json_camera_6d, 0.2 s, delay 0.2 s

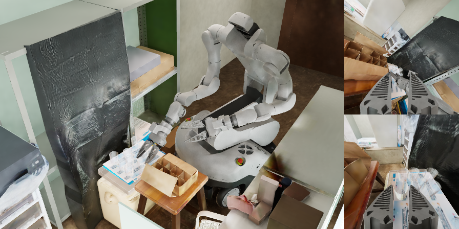R -161 244 1915, -57 81 -11, -69 -41 59, 57. L 67 101 1784, -95 28 11, -27 -96 11, 62. Camera 1272, 0 -83 -56
{"right": {"position": [-0.161, 0.244, 1.915], "rotation": [-0.437, -0.415, -0.798, -0.694, -0.408, 0.593], "gripper": 0.057}, "left": {"position": [0.067, 0.101, 1.784], "rotation": [-0.139, -0.076, -0.987, -0.269, -0.957, 0.112], "gripper": 0.062}}

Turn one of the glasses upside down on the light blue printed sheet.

{"right": {"position": [-0.164, 0.249, 1.916], "rotation": [-0.446, -0.412, -0.794, -0.692, -0.403, 0.598], "gripper": 0.039}, "left": {"position": [0.067, 0.101, 1.783], "rotation": [-0.139, -0.076, -0.987, -0.268, -0.957, 0.111], "gripper": 0.063}}
